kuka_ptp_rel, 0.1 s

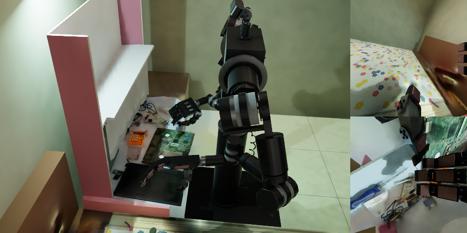R joints 109 -60 -162 -64 -153 50 154, 354 -271 44, 4 76 -65, 98 10 17, 18, tips -23 94 156, -26 124 152, -41 128 115, -37 148 90. L joints 105 66 125 119 80 -55 149, 274 492 222, 54 2 -84, -54 -76 -36, 122, tips -34 -91 164, 70 -223 214, 66 -250 188, 62 -267 155. Camera 117 1550 1361, 12 -82 -56, -99 -14 0

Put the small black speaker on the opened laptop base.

R: PTP_REL {A1 -0.07, A2 -0.72, A3 0.20, A4 0.09, A5 0.04, A6 -0.55, A7 -0.30}
R: GRIP(17.5)
